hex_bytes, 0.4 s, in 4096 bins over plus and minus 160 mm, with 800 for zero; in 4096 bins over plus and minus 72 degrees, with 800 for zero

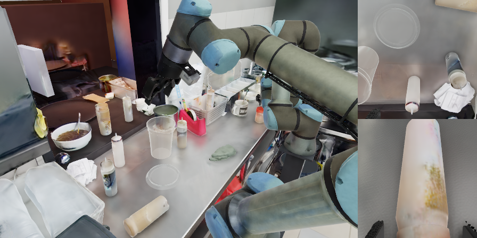R 618 712 1489, 30 79 54, 73 18 -66, 76. L -71 301 687, -37 88 28, -60 1 -80, 87. Camera 732, 0 48 88, 100 0 0

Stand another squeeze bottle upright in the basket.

7FE8037F080080080096B80080080080080080000C
